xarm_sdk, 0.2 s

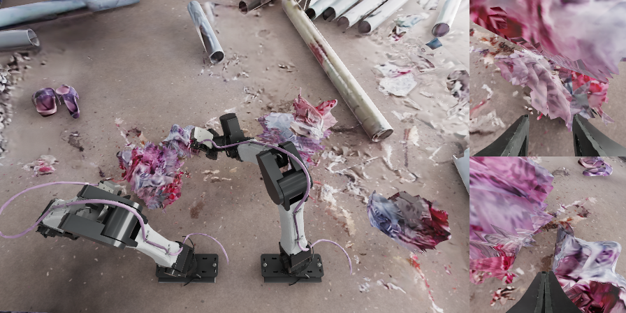R 396 170 162, 17 91 -37, 96 -7 26, 0. L 202 395 144, 78 -37 -51, -45 -89 -3, 32. Camera -144 19 915, 55 0 -84, 0 -100 0
right.set_servo_cartesian([395.7, 170.0, 161.9, 144.7, -62.9, 117.9])
right.set_gripper_position(0)
left.set_servo_cartesian([201.6, 394.9, 143.8, -176.3, -59.1, -29.6])
left.set_gripper_position(302)

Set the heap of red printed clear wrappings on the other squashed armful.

right.set_servo_cartesian([414.7, 205.0, 158.7, 147.3, -62.1, 129.6])
left.set_servo_cartesian([182.8, 352.9, 168.4, -150.7, -54.7, -47.5])
left.set_gripper_position(304)
